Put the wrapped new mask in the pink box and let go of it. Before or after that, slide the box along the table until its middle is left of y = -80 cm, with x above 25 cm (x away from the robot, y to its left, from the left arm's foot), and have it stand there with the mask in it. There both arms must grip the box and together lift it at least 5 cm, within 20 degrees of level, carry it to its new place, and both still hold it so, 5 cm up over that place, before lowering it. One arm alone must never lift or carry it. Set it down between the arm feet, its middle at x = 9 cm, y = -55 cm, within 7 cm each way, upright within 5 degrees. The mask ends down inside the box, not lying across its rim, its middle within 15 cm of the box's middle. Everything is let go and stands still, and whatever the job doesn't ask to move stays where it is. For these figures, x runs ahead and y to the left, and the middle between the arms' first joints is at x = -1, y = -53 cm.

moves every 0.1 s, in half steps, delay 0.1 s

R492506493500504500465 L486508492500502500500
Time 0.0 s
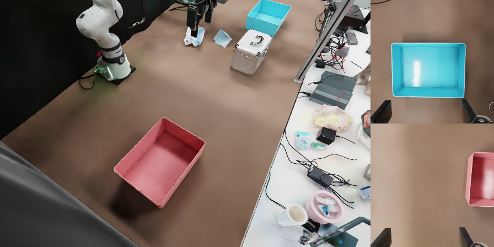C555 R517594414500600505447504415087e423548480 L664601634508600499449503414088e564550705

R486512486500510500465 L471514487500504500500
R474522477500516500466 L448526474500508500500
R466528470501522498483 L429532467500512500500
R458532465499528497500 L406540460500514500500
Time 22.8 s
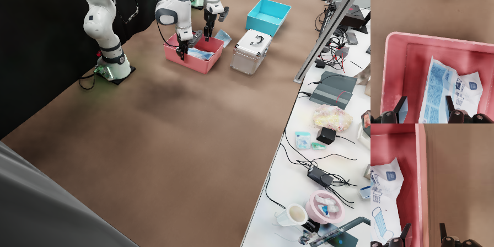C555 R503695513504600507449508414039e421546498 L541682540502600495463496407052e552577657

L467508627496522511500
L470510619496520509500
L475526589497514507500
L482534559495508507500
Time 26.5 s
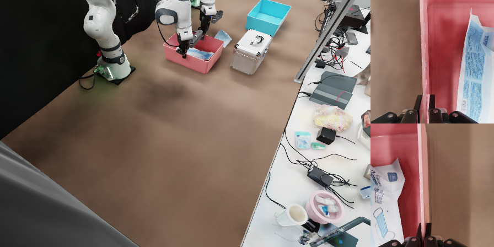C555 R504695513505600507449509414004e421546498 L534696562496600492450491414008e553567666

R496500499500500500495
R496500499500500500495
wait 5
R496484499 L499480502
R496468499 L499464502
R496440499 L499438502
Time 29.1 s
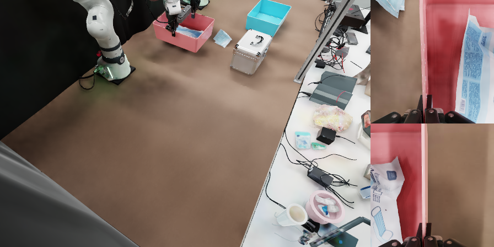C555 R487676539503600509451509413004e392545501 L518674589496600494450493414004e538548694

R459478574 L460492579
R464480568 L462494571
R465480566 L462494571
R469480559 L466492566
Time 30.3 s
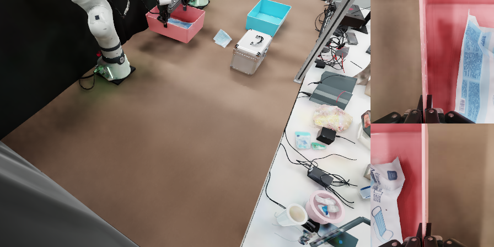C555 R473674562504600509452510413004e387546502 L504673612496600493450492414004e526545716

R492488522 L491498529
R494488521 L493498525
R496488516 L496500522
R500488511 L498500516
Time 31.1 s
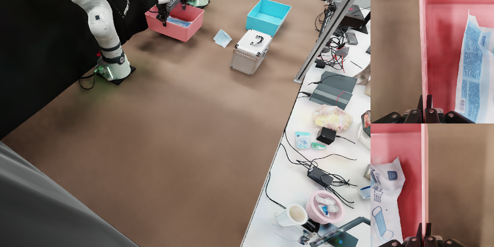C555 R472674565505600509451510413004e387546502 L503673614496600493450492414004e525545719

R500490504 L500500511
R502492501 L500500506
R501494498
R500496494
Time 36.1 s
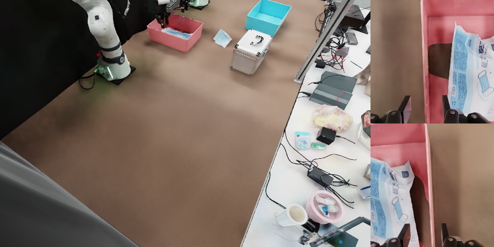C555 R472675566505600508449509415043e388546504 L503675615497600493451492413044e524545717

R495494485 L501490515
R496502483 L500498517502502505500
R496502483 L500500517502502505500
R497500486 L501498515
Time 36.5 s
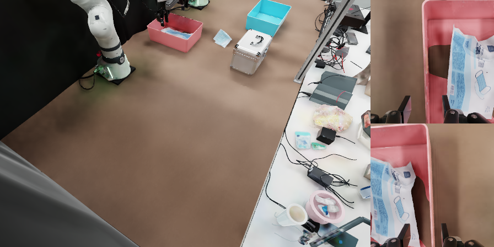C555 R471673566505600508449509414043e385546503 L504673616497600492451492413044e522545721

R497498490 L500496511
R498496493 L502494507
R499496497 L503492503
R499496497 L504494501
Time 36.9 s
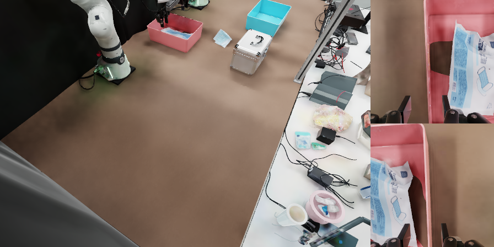C555 R471673564504600508450509414043e385546502 L503673617495600493451492413044e523545722

R499496497 L504496501
R499496497
hold
hold
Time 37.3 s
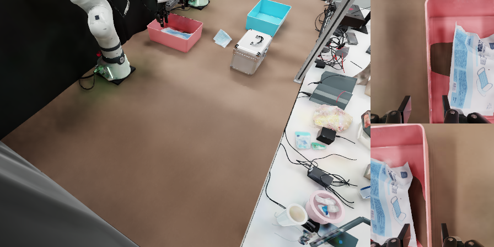C555 R471673564504600508450509414043e384546502 L504672617496600492451491413044e522545723

hold
hold
hold
hold
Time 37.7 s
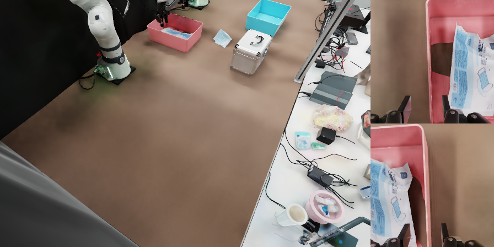C555 R471672564505600508450509414043e383547502 L504672618496600492451491413044e522545724

hold
hold
hold
hold
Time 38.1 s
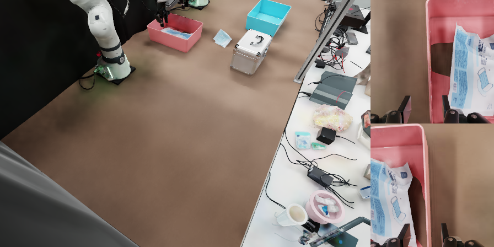C555 R471672564505600508450509414043e383547502 L504672618496600492451491413044e522545724

hold
hold
hold
hold
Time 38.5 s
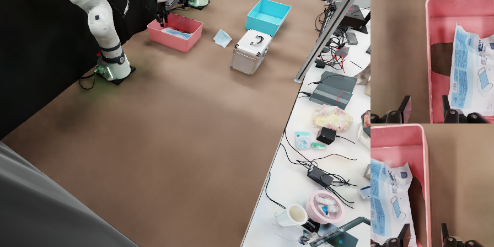C555 R471672564505600508450509414043e383547502 L504672618496600492451491413044e522545724

hold
hold
hold
hold
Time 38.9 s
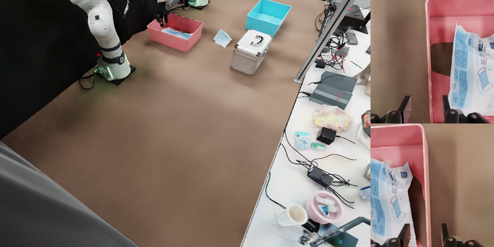C555 R471672564505600508450509414043e383547502 L504672618496600492451491413044e522545724

done
